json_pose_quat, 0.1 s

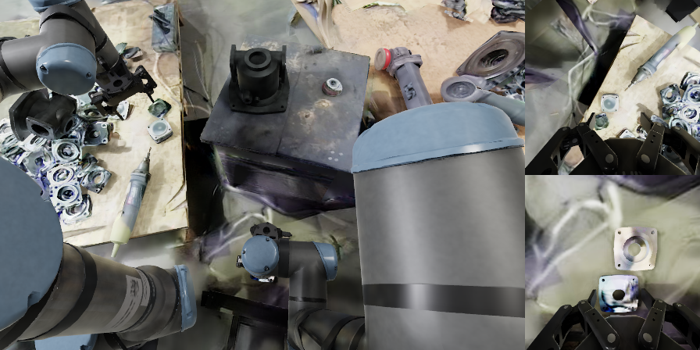R 139 17 8, -1 -1 -100, -12 -99 1, 88. L 505 365 283, 0 0 -100, -64 77 0, 88. Camera 72 -1 871, 40 4 -92, 4 -100 -2
{"right": {"position": [0.139, 0.017, 0.008], "rotation": [0.005, 0.998, -0.058, -0.003], "gripper": 0.088}, "left": {"position": [0.505, 0.365, 0.283], "rotation": [0.000, -0.341, 0.940, -0.002], "gripper": 0.088}}

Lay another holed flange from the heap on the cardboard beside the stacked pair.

{"right": {"position": [0.139, 0.018, 0.006], "rotation": [0.005, 0.998, -0.058, -0.002], "gripper": 0.051}}
